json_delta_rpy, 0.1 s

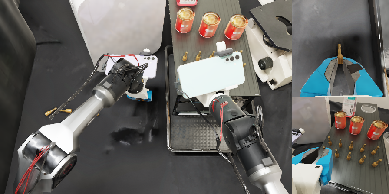R 424 -157 214, 81 17 -57, 20 -98 -1, 18. L 416 -21 21, 22 -15 -96, -15 -98 12, 10. Camera 47 -20 886, 40 -1 -92, 1 -100 2

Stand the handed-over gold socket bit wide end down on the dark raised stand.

{"right": {"position": {"x": -11.0, "y": 3.0, "z": 1.9}, "rotation": {"roll": 3.0, "pitch": 1.5, "yaw": 0.9}, "grip": 0.19}, "left": {"position": {"x": -7.2, "y": 1.7, "z": 11.4}, "rotation": {"roll": -1.1, "pitch": -2.4, "yaw": -2.5}, "grip": 0.00}}
